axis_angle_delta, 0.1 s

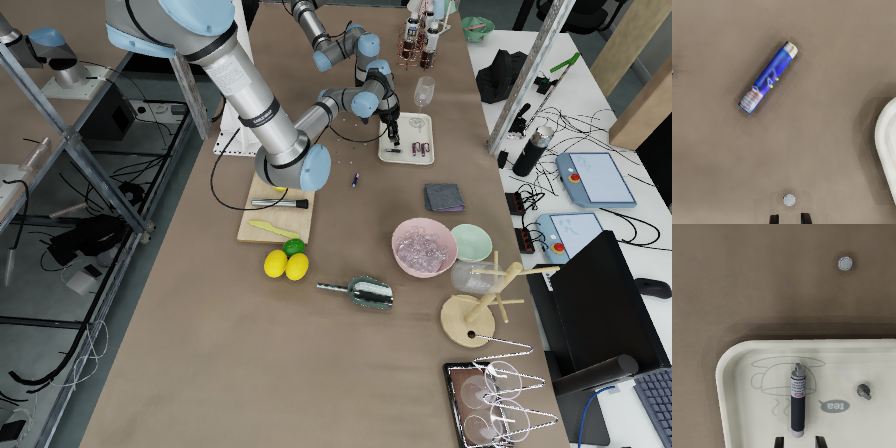R 590 -70 66, 34 -2 -94, 5 100 0, 25. L 453 113 43, -1 0 -100, 93 -36 -1, 18. Camera 417 -1132 1011, -3 57 -82, 100 6 0

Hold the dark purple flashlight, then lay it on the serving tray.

right position: -0.1 -0.1 0.0; rotation: 0.13 0.05 -0.99 0.7; gripper: 2.5
left position: 0.0 0.0 0.0; gripper: 1.8
